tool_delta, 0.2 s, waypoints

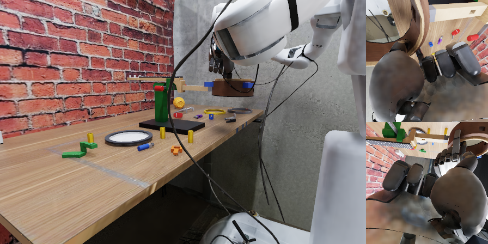R 179 -108 977, -29 87 -40, 86 42 29, 95, tips -81 -110 227, -78 -230 224, -30 -140 134, -6 -137 139, 10 -146 127. L 180 32 888, -2 100 3, -23 -4 97, 13, tips -54 160 215, -55 182 216, -28 153 120, -7 157 116, 12 161 110. Camera 242, 0 22 98, 100 0 0

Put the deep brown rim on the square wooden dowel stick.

R500500500500500500500 L498502499500500500487t500500500i500500500
